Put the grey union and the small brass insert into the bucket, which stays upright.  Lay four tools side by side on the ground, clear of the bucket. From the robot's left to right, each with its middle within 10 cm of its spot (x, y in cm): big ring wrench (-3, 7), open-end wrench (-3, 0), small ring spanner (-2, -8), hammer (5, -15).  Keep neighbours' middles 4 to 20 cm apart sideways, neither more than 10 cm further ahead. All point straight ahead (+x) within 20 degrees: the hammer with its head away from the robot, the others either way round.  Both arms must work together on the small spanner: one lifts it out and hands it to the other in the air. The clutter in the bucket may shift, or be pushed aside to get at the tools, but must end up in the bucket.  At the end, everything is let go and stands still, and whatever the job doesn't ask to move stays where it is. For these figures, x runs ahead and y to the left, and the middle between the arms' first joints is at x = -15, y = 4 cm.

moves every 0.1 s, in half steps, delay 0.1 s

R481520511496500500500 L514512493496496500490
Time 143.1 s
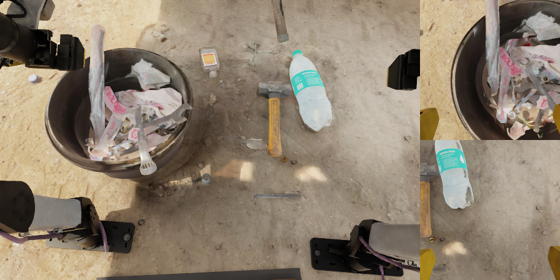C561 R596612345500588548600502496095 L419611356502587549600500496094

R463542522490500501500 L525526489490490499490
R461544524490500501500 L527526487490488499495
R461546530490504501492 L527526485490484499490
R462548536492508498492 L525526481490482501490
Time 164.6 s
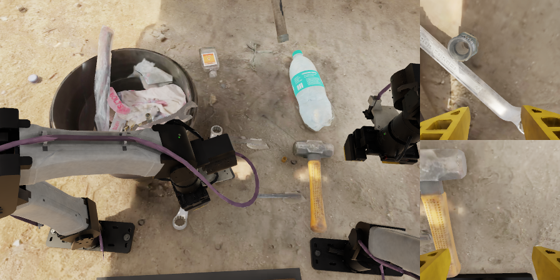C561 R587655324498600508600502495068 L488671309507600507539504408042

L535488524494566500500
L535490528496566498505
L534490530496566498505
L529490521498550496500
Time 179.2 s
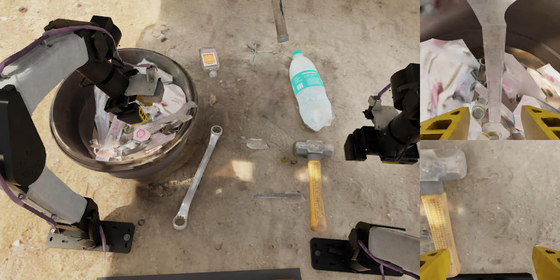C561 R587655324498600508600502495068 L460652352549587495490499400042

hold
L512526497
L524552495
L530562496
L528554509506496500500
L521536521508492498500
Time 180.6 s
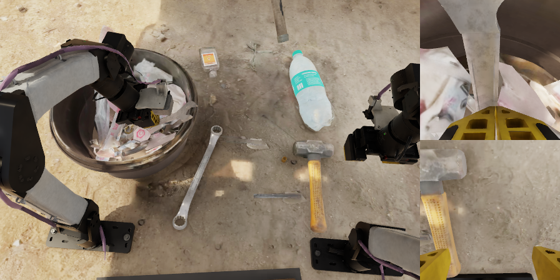C561 R587655324498600508600502495068 L465661349550587496491500400000

L504518506
L508496506498500506500
L514474505499500510500
L516442507501500522500
L512418509502496530500
L498422508502492538500
L486438503500490542500
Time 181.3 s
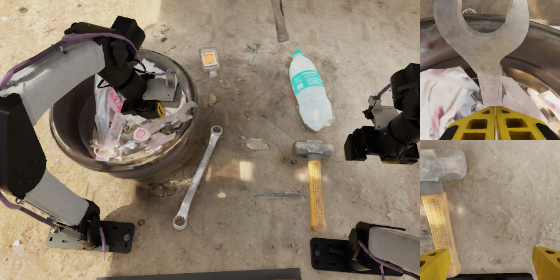C561 R587655324498600508600502495068 L470650350544590497487503401000

L478474497496490536500
L474498499493490526500
L476512505493490518500
L483512511497492514500
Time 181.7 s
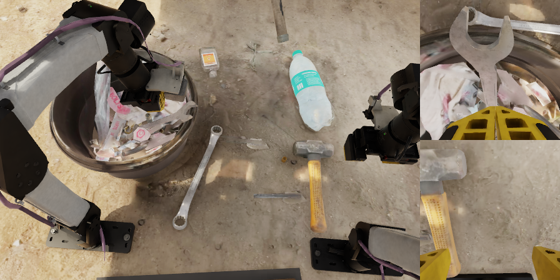C561 R587655324498600508600502495068 L470643349534594497487501401000

L489508515501494510500
L491506518502494508500
L493504516502494506500
L497502512
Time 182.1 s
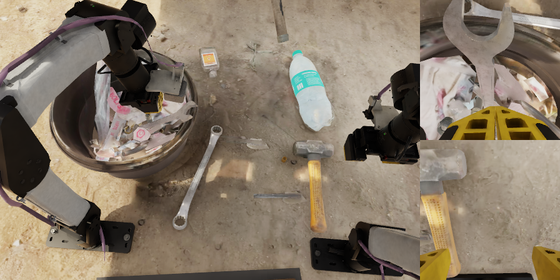C561 R587655324498600508600502495068 L468645349530595496489499401000

L498500508
L500498504
L502498504
hold
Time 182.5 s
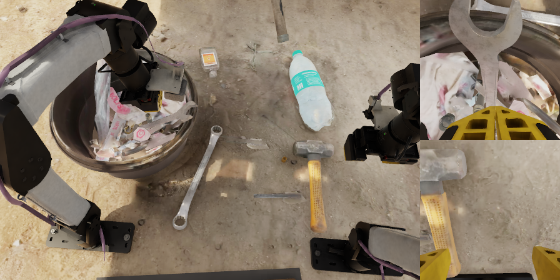C561 R587655324498600508600502495068 L468645350528596497491500400000

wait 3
L494512502500502492540
L486524501497500486540
L476544499497500474529
L472552495496502466505
L480544497500506462500
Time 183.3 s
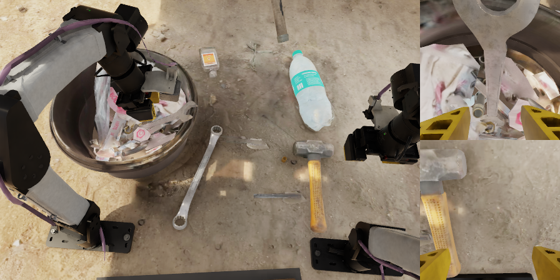C561 R587655324498600508600502495068 L464650351533594495494497400042

L490528501506508462500
L518530499508510470500
L538542494509510480500
L546544494507510486500
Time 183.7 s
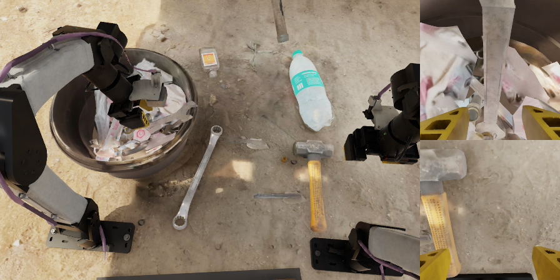C561 R587655324498600508600502495068 L460658351544589494495496400043

L544542494505508488500
L532530498503502490500
L524524497500500492500
L516514495500500492500
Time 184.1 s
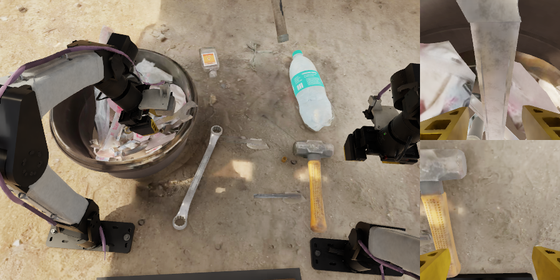C561 R587655324498600508600502495068 L465664351547588496491500400043

L512506491498500494500
L507504488496500494500
L507502486494502494500
L507502484494502494460
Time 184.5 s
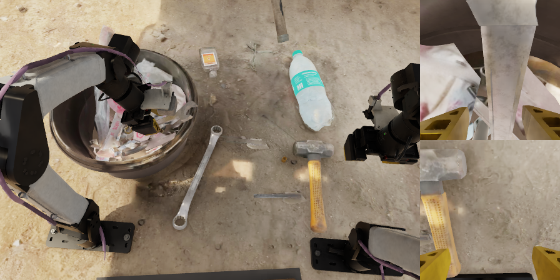C561 R587655324498600508600502495068 L466664352547588498492502400043

L507502484496502494460
L507502486496502494478
L507502486496502494484
L507502486496502494484
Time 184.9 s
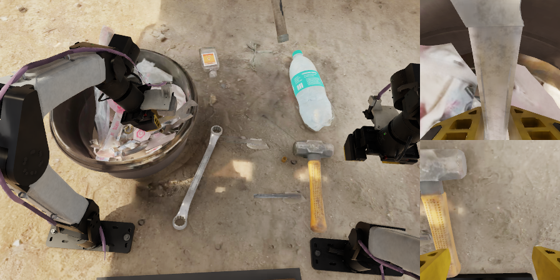C561 R587655324498600508600502495068 L466664352547588497492501400018

L505502488496502494484
L505502488496502494490
L507500490496502494490
L507500490496502496490
L507500490496502496490
L511478489496502500490
L515456489498502504490
L517424489499500516490
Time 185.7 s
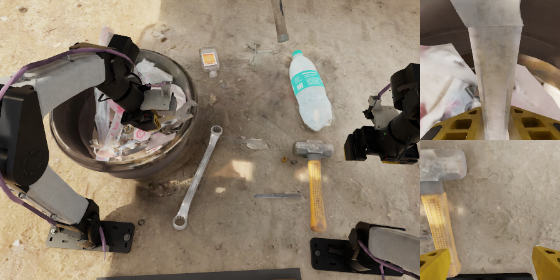C561 R587655324498600508600502495068 L466664351547588497492501400018

L518396491501500526490
L506392498504496534490
L492404500506494538490
L478442497504492532490
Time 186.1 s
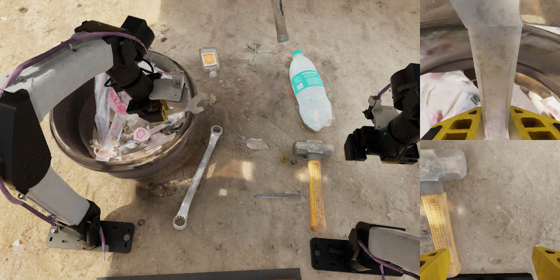C561 R587655324498600508600502495068 L472652350540591495488500401018

L474470497501492524490
L474490499501492518490
L480488507505494514490
L487486513507496510490
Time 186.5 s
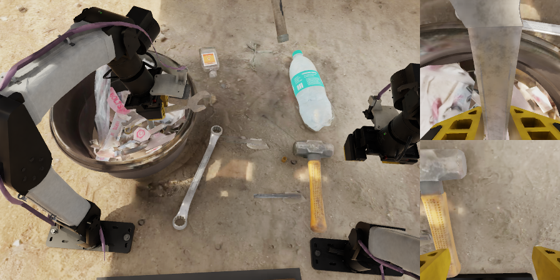C561 R587655324498600508600502495068 L470648348532594494490497401018

L489486515508496508490
L493486514508498506490
L495490512506498504490
L496492508
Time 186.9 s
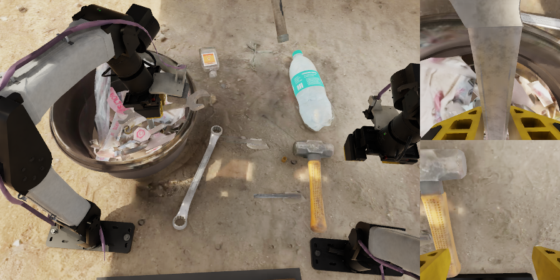C561 R587655324498600508600502495068 L469647350529596496491498400018

L498496504
hold
hold
hold
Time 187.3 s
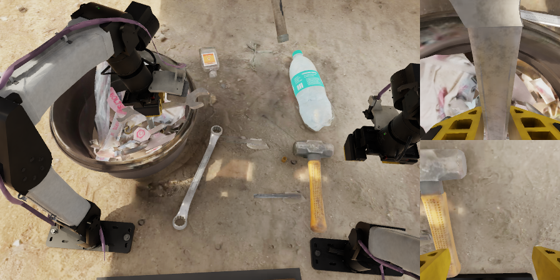C561 R587655324498600508600502495068 L469646350528596497492499400018

L496468494500490496490
L489438489502478496490
L483400479502462492490
L476376467503452490490
L479380445502444492490
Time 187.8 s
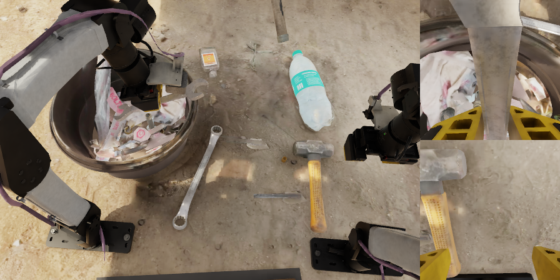C561 R587655324498600508600502495068 L468638350530595501502500400018

L488398425498442496490
L501440408492444500490
L513466405490448505490
L514484421492452504490
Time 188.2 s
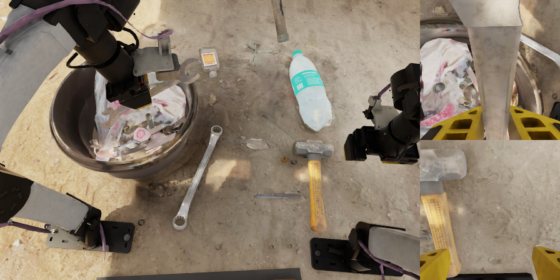C561 R587655324498600508600502495068 L467622339531595509526501403018

L514502429492452508490
L517514431495452510490
L522520429495452510490
L512516455498460506490
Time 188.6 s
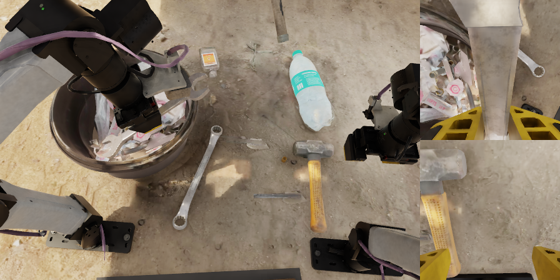C561 R587655324498600508600502495068 L472621325525596510542498409018

L514522463500456506490
L522532465498452508490
L530536460499456510490
L538548468496452508490
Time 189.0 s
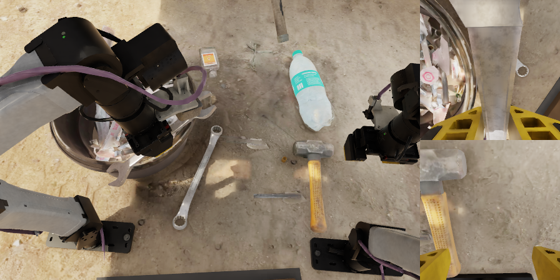C561 R587655324498600508600502495068 L476624315518598509555497417018

L543560482497448510490
L542560492499452510490
L548566498496454508490
L550570501496454506490
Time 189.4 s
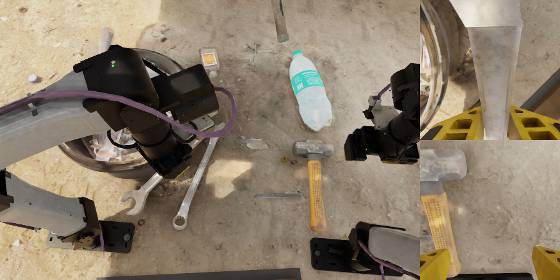C561 R587655324498600508600502495068 L481632308510599505570497429018

L544568504496458506490
L546576506494460508490
L548578508492462506490
L548580508490464507490
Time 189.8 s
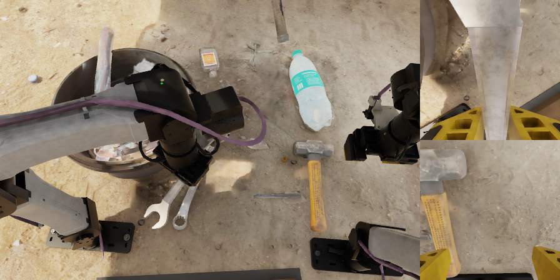C561 R587655324498600508600502495068 L488642308503600502583498444018

L548584508490466507490
L547584510488466507490
L545586510488466507490
L542588508486464507490
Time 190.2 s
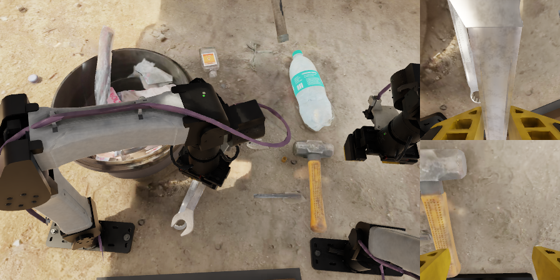C561 R587655324498600508600502495068 L496654309500600495591499459018

L541588510486464509490
L539588510486464509490
L531584510488468507490
L526572509492474504490
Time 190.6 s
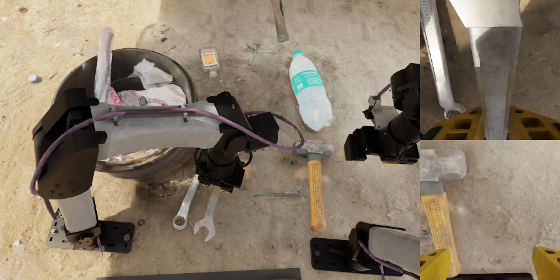C561 R587655324498600508600502495068 L502668309495599487597501474018

L520558509494480502490
L512550505494484504490
L504540506496488504490
L498536504498490504490
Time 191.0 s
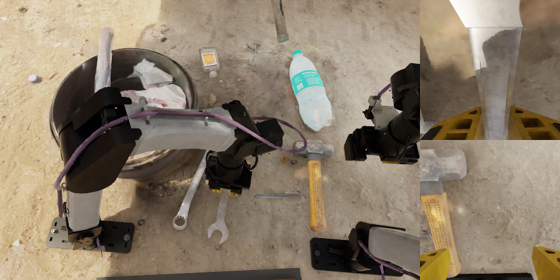C561 R587655324498600508600502495068 L507677310496598483599501483018

L494530504498494502490
L488532503
L482536501498498506490
L480538499498498508490
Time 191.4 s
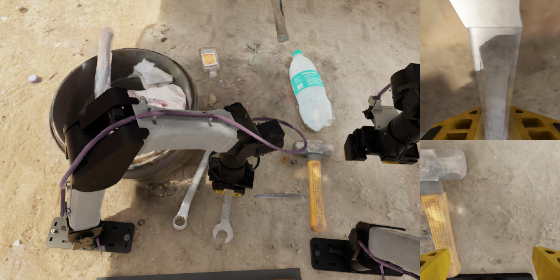C561 R587655324498600508600502495068 L509679311499599483599499485018

L480536499498498508490
L480530499498498508490
L480524499498498508490
L480520499498498508490
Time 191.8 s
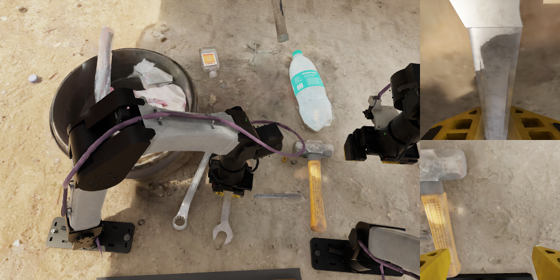C561 R587655324498600508600502495068 L509682311498598483599499485018

L480516499498498508490
L478516499498498508490
L478514499498498508490
L480512499498498508523
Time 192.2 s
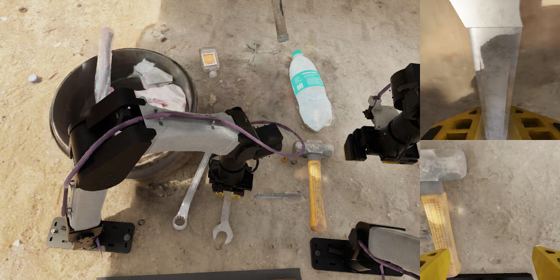C561 R587655324498600508600502495068 L508683311498598483599500486018

L486508501500498506523
L490504499500500504519
L490504499
L490504499
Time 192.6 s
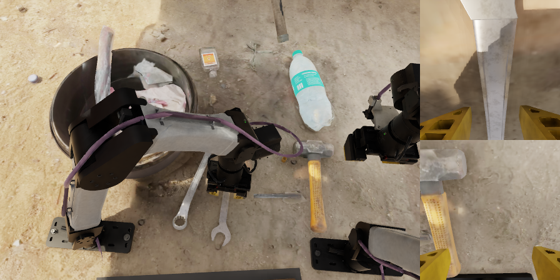C561 R587655324498600508600502495068 L507684311497598482599501486039

L490504499
L492504498
L494502500
hold
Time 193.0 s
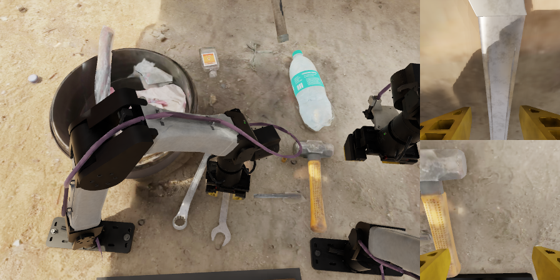C561 R587655324498600508600502495068 L507684310496598482599501486039

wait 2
L498472500
L500444502502504500500
L504430506510516495500
L513424511517530489500
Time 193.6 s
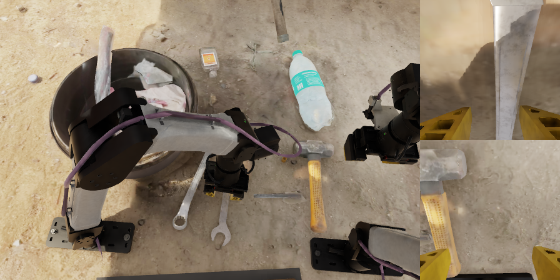C561 R587655324498600508600502495068 L505682310493598481599504486039

L511434513523542485500
L511448513527548485500
L515460513527552485500
L517468517527554485500
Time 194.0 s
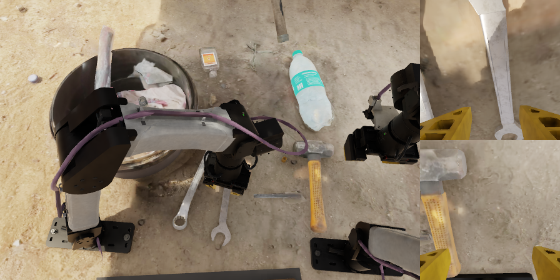C561 R587655324498600508600502495068 L506675312495599490596501471039

L527470525527554485500
L538470530529554482500
L562462541525552483500
L583454550523548481500
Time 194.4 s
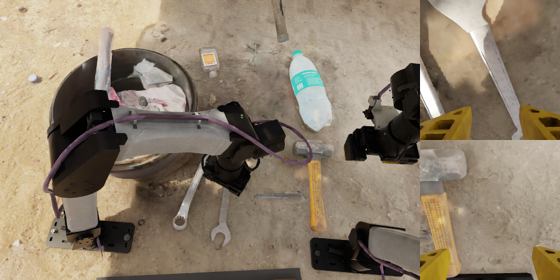C561 R587655324498600508600502495068 L507673314497600500586503449039

L591452551519540481500
L587470550515538487500
L579486548512538491500
L579488550512536491500
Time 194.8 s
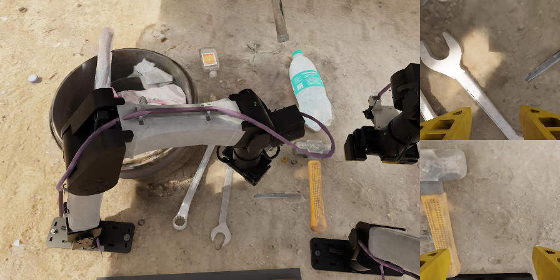C561 R587655324498600508600502495068 L520666321507599508575500434039

L583490554513540487500
L585490552515546483500
L566492539513538485500
L564498537513538483500
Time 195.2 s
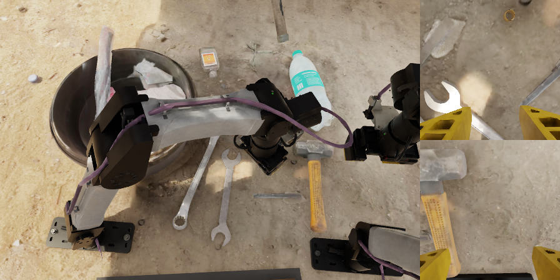C561 R587655324498600508600502495068 L530666328512599510563500422039

L568498535513536481500
L574498538513534477500
L566496529509526480500
L555500523507520482500
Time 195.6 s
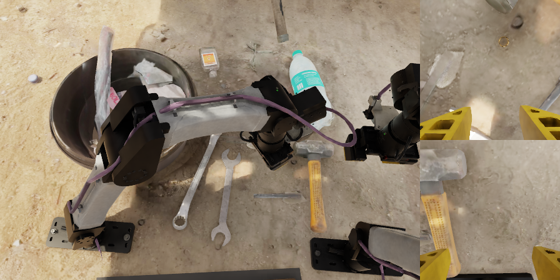C561 R587655324498600508600502495068 L535667332516598512551502414039

L551504517507516484500
L551508515505512484500
L549508516505510484500
L547506516505510484500
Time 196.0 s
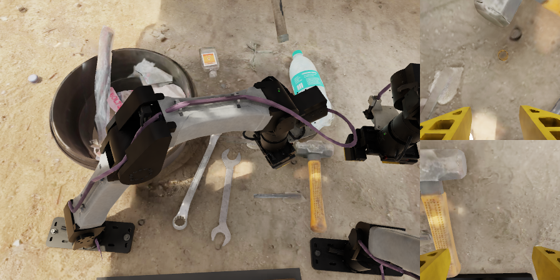C561 R587655324498600508600502495068 L538670334518598512546502411039

L547504516505508484500
L545504516505508484500
L543506514503508486500
L541502512503508486500
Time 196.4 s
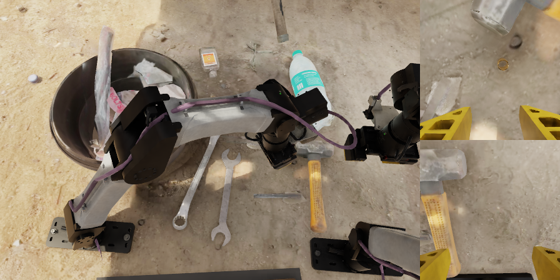C561 R587655324498600508600502495068 L540672335520597512544502410039

L537496510503506486500
L537490510503504486500
L535488510503504486500
L534488508503504486500
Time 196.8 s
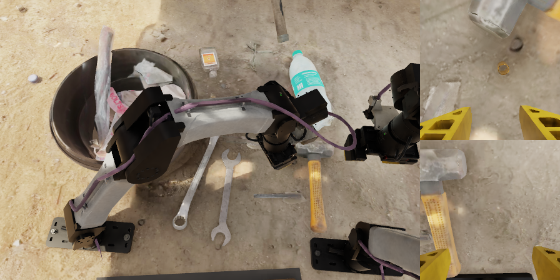C561 R587655324498600508600502495068 L540673335520597512543502410039

L534488508503504486500
L530490508503504488500
L520494505502502492500
L510498503
